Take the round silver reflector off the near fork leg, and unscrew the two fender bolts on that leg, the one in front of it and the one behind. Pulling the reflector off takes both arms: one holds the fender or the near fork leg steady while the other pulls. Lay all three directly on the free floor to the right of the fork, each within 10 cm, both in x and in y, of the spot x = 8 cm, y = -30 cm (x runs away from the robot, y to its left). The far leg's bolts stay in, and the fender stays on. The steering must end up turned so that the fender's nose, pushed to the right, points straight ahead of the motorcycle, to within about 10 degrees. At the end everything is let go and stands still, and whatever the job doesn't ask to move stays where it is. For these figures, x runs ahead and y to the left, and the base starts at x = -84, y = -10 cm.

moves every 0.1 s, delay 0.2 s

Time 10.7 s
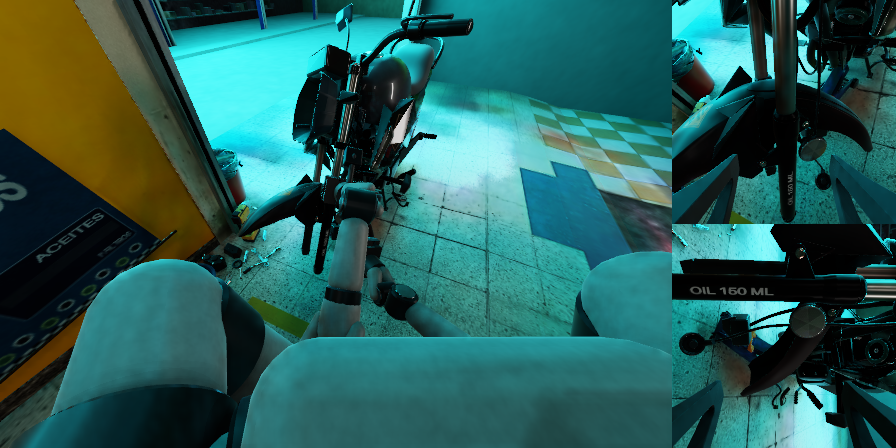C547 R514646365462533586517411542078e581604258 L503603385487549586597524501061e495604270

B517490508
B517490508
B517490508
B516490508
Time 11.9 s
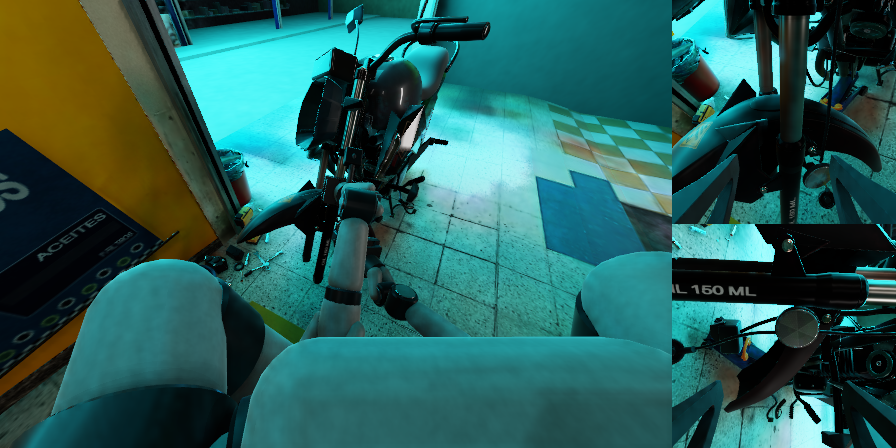C546 R512644365462533586517411542078e579601257 L501601384487549586597524501061e492601269

hold
hold
hold
hold
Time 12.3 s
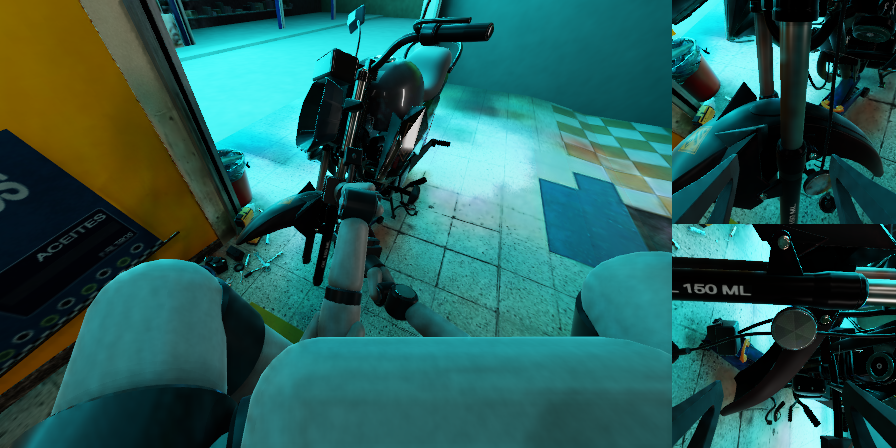C547 R514646364463533587518411542078e579604256 L503603383488549586597524499061e494603269

R498502509 L500504509
R495505518 L500508518
R492506528 L500511528
R491503535 L501510534501499500500e516487519
R490502536 L503510535e517485520
R493499523 L503505521
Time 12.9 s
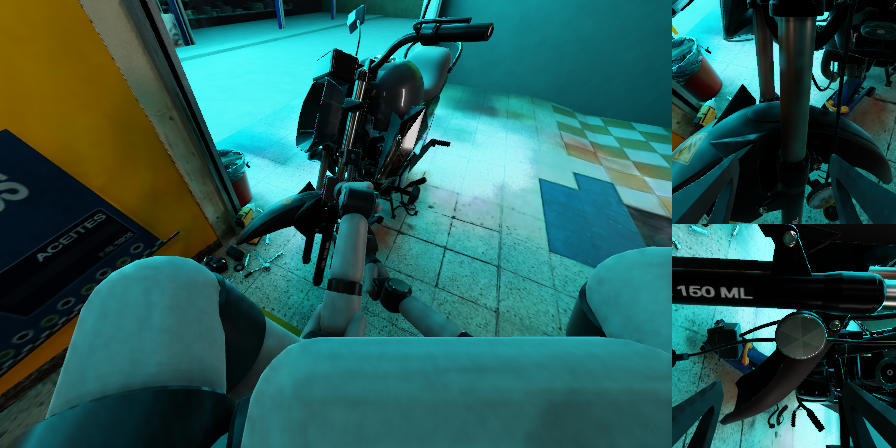C547 R512650372463535586517412543078e574604262 L503609393486550586597525501061e496601273

R493499519 L501503518
R494502519 L499505520
R494503519 L499507519
R494498518 L500504516
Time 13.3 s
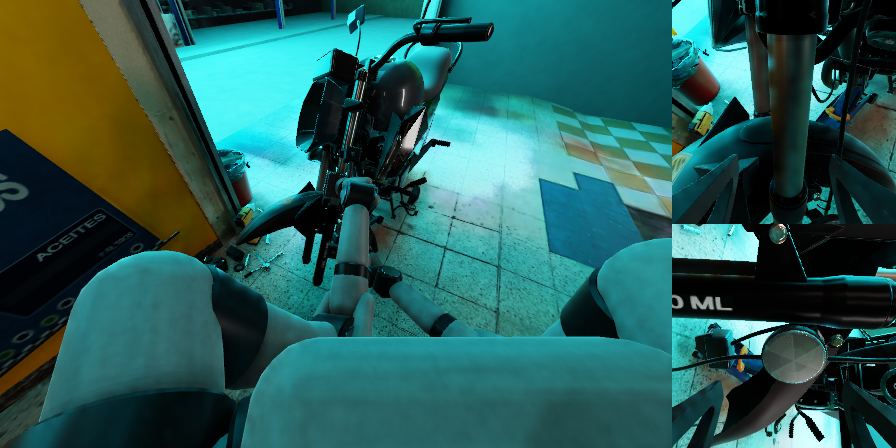C547 R509653380463535586517412543078e567603269 L503612401486550586597525501061e499597279

R495499514 L501502514
R497499511 L501502511
R499499506502500500500e492501502 L501500506
R499499506e491501501 L499500505
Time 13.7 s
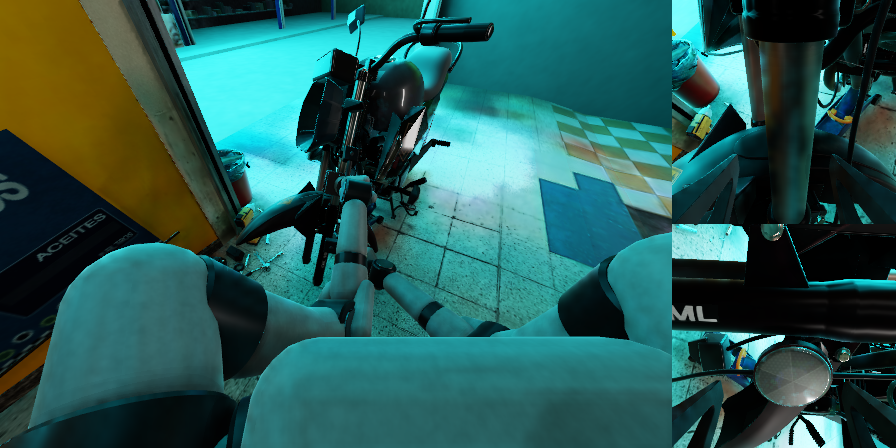C547 R507653385463534586518411543078e563602274 L503614406486549586597526501061e500594283

R498502505 L499502507
R495505503 L499503508
R497502506 L500502508
R499499507 L500500507
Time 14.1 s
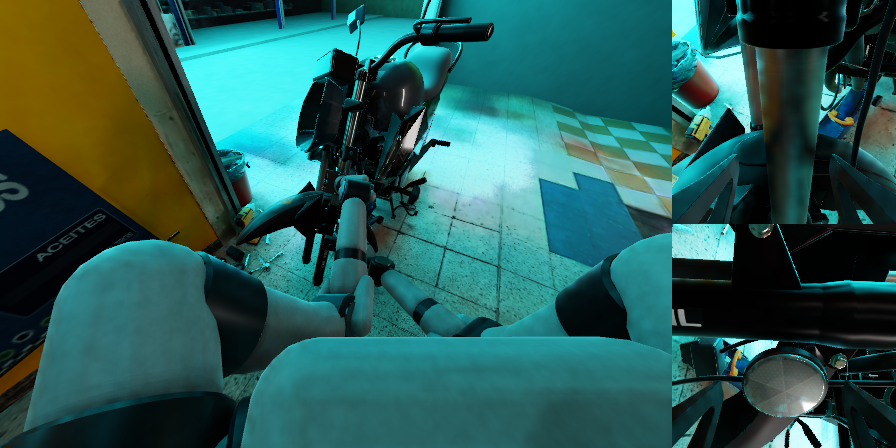C547 R506654387463534587518411542078e560601276 L502616408486550586597526501061e500593285

R499497506 L500499504
R499498503 L499499502
R501499501 L499499501
hold
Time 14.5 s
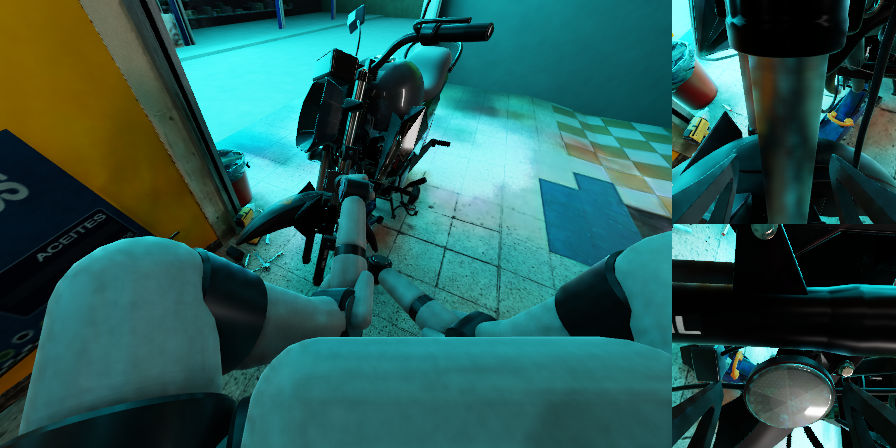C547 R505654389463533587518411542078e558600278 L503616410486549586597526500061e500592286

hold
hold
hold
hold
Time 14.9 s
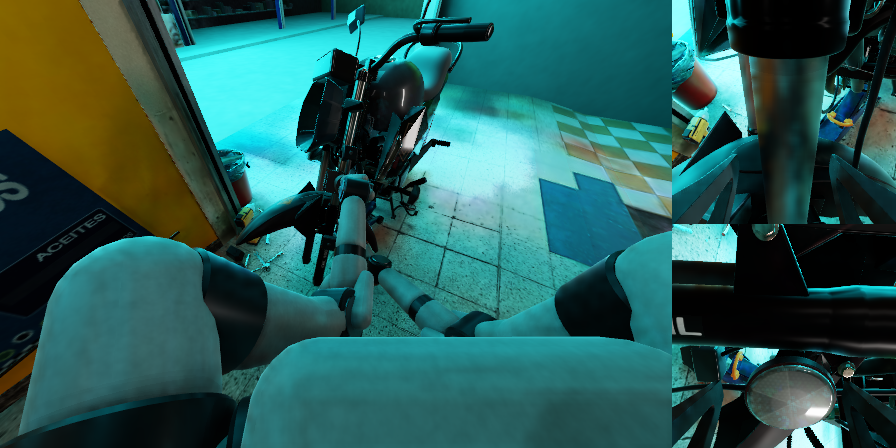C547 R505654389463533587518411542078e558600278 L502616410487549586597525501061e500592286

hold
R502499502500500500460 L501500500501500500460
R504497504500500500460 L502500500501500500460
R503497503500500500460 L502502499500500500460
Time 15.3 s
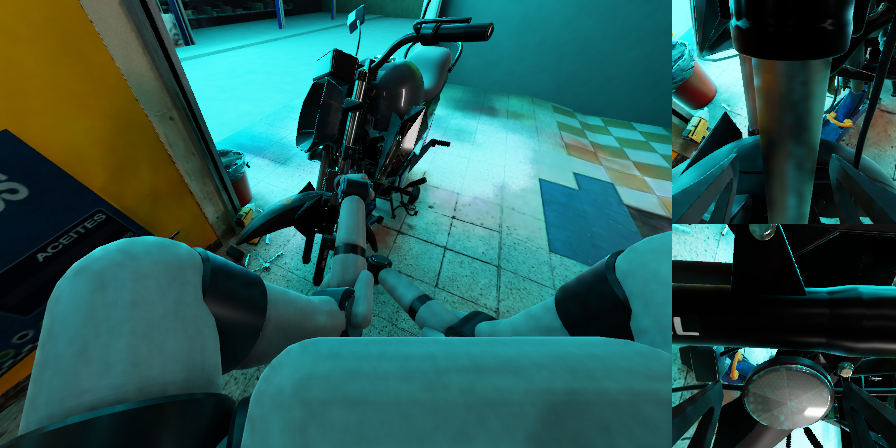C547 R505653389463533587518411541064e558600278 L502615410487549586597525501048e500591286

R502499502499500500460 L500502499499500500470
R502499502499500500460 L499501499500500500470
R502499502500500500460 L499500500500500500470
R502499502
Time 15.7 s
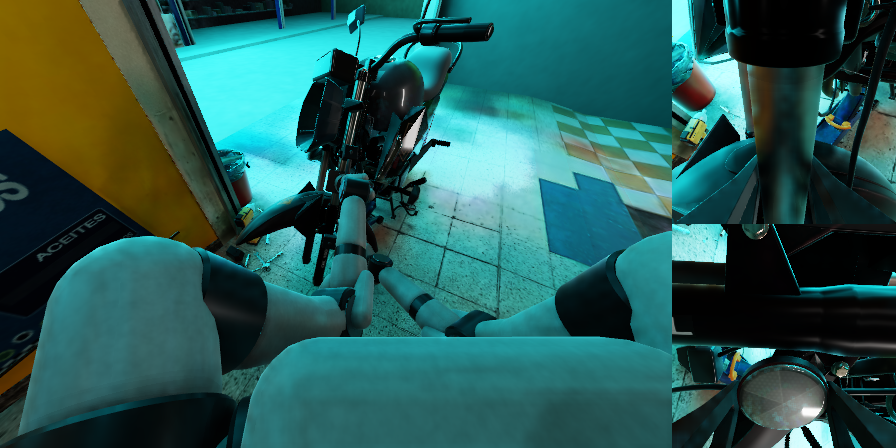C547 R506653389462532587518411541055e558600278 L503615410487549586597524501031e500591286

R502498502 L500502499
R503498500
R504497497
R505496494
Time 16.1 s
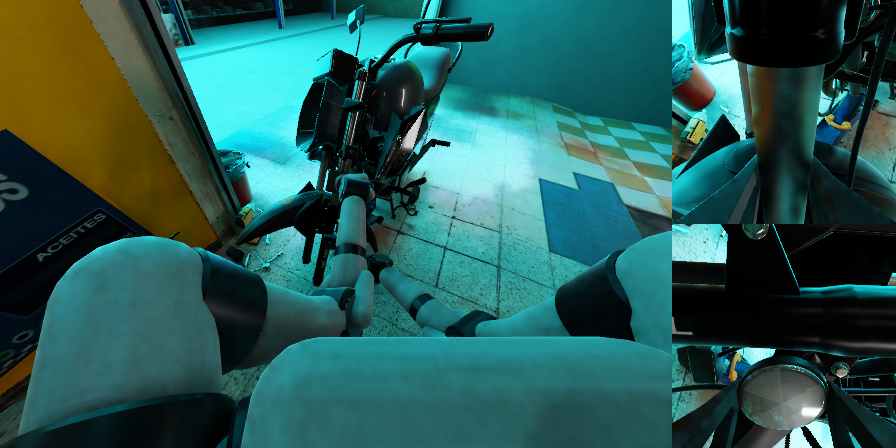C547 R506653389462533586518411542055e559600278 L503615410487549586597524501031e500591286

R505496493
R504498492
R500503491e501507488
R500508488e500507487
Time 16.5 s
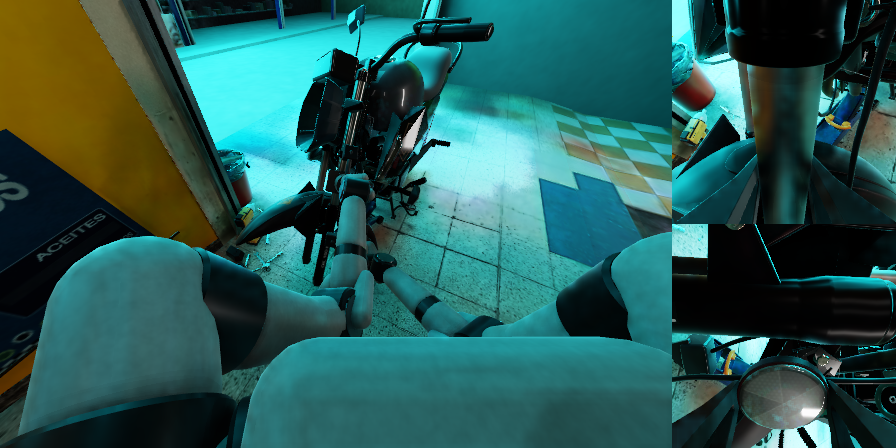C547 R508648390463530588518410539055e561602275 L503615410487549586597524501031e500591286

R501507488
R500502489
R500503490
R498506491
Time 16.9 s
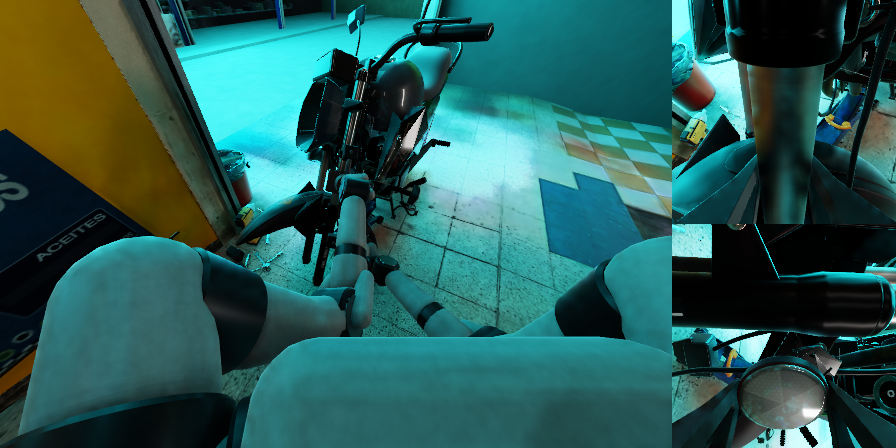C547 R509648387463531588518410539055e562603272 L503615410487549586597524501031e500591286

R497508493
R497506495
R497506495
R497504496
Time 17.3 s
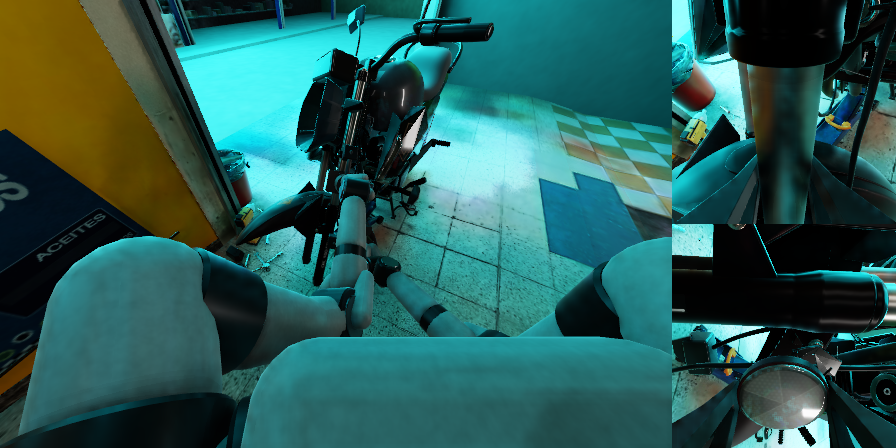C547 R509648386463531587518410540055e563604271 L503615410487549587597524501031e500591286

R499503497
hold
hold
hold
